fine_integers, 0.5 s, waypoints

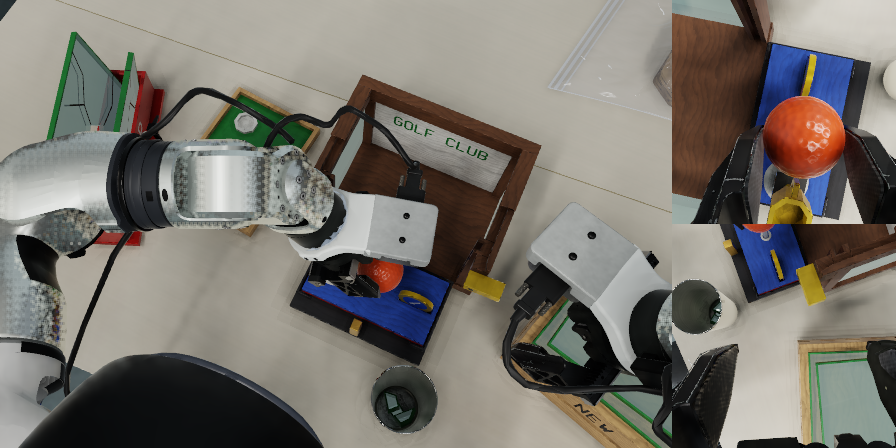R 278 -127 178, 9 44 -89, 96 -29 -4, 75. L 280 16 92, 13 -49 -86, -96 -26 0, 42. Camera 99 -34 681, 32 17 -93, 46 -89 0
27840,-12661,17801,-22471,-16569,-4896,7474,27982,1558,9223,21950,-16747,5912,4206

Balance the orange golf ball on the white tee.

34453,-22188,13301,-23872,-13862,-5130,8335,27982,1558,8423,21958,-16639,6009,3160
